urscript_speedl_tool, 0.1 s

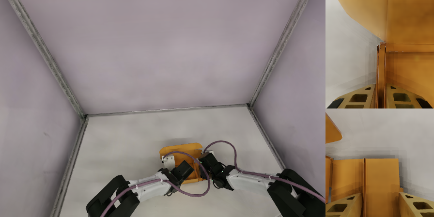R 201 862 368, -3 84 55, 99 -5 12, 36. L 2 847 341, -10 81 57, 99 2 15, 6. Camera 884, -2 73 68, 100 3 0

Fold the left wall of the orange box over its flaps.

speedl(in_tool([0.000, 0.000, 0.000, 0.02, -0.01, -0.04]), a=5) # right
rq_move(173) # right
speedl(in_tool([0.003, 0.001, 0.002, 0.00, 0.00, 0.00]), a=5) # left
rq_move(248) # left
